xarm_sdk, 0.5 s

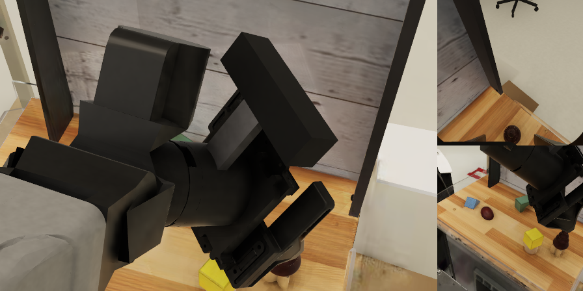R 348 -100 117, 56 -59 -59, -75 -66 -5, 63. Camera 54 -142 607, 58 17 -80, 28 -96 0
arm.set_servo_cartesian([348.2, -99.6, 117.2, -175.1, -54.0, -52.4])
arm.set_gripper_position(722)

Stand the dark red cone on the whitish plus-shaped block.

finish()
